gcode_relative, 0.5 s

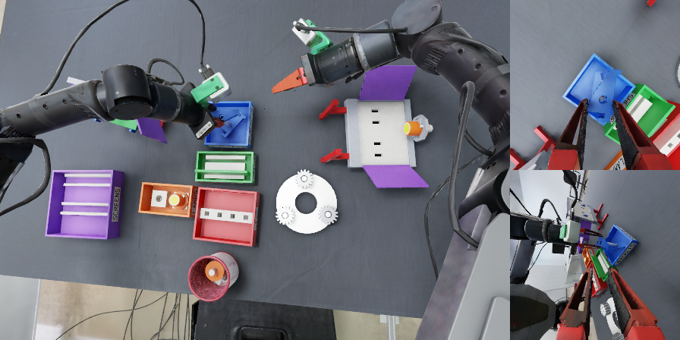R 520 -163 163, -15 90 -40, 34 -33 -88, 20. L 498 -4 92, 15 -28 -95, -85 -53 3, 32. Camera 297 -210 676, 13 19 -97, 1 -98 -19

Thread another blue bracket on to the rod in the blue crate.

T1 G91 G1 X0.0 Y0.0 Z0.0 A0.0 B0.0 C0.0 S21.1
T2 G91 G1 X0.1 Y0.0 Z-8.0 A0.0 B0.0 C0.0 S0.0
